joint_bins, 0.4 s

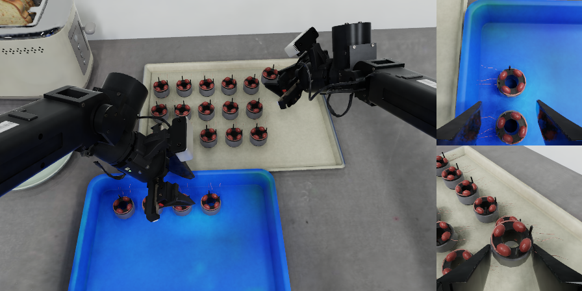R joints 5 143 115 -12 -34 -25, 624 -140 60, 56 62 -54, 73 -68 -2, 35. L joints -23 121 92 -47 35 65, 379 43 65, -4 -60 -80, -100 3 4, 48. Camera 74 14 604, 58 -4 -81, -7 -100 0

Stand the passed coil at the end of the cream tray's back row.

127 133 136 127 133 133 59 128 127 125 130 128 128 138
